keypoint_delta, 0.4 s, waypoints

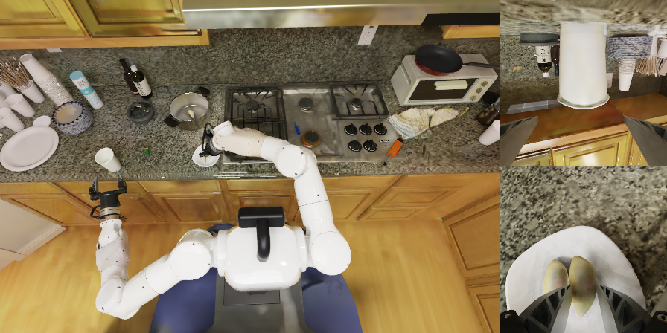R -216 1065 681, -41 86 31, 77 14 63, 24. L -656 1013 536, -29 -15 95, -96 -1 -29, 84. Camera 1092, -1 87 49, 100 2 0

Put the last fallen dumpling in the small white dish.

R499508500504500502497499496 L500500500496500499504500502
